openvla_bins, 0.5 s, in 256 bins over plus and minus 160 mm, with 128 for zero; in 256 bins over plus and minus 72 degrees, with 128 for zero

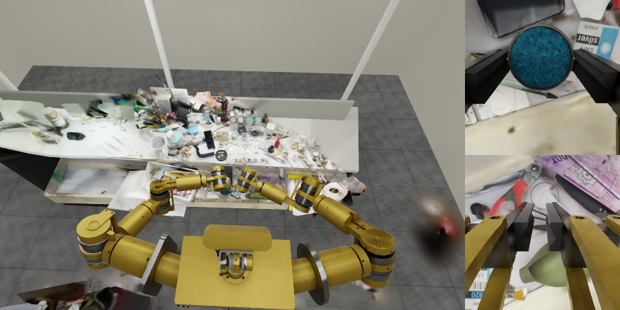R 129 181 1498, 24 9 97, 88 40 -25, 13. L -44 206 1508, 7 36 93, 95 27 -17, 67. Camera 1414, 0 -53 -85

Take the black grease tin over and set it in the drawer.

129 125 130 128 128 128 38 129 130 134 128 128 128 73
